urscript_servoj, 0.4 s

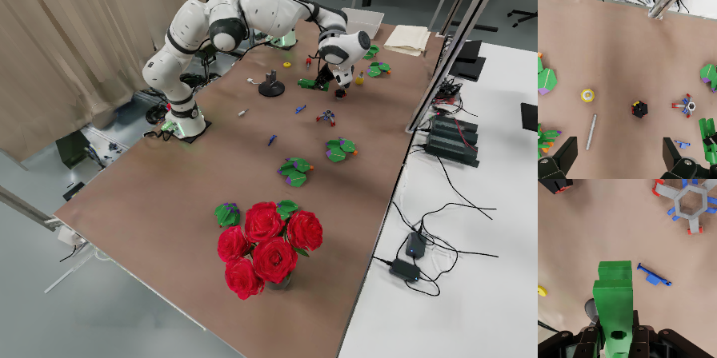R joints 12 44 24 -77 14 97 12, 485 -107 166, -55 23 -80, 18 -90 -39, 29. L joints -10 -2 -16 -108 -11 124 -22, 565 238 405, 22 -27 -94, 1 -96 28, 88. Camera 859 -1159 866, -32 51 -80, 86 50 -3
servoj([0.2054, 0.7710, 0.4211, -1.3450, 0.2379, 1.6949, 0.2103]) # right
rq_move(170) # right
servoj([-0.1710, -0.0413, -0.2748, -1.8890, -0.1938, 2.1627, -0.3775]) # left
rq_move(0) # left

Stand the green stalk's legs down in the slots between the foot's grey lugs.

servoj([0.1479, 0.7951, 0.5518, -1.2218, 0.4610, 1.6707, 0.1585]) # right
rq_move(255) # right
servoj([-0.2787, -0.1449, -0.3871, -2.1218, -0.3660, 2.5033, -0.5509]) # left
rq_move(87) # left
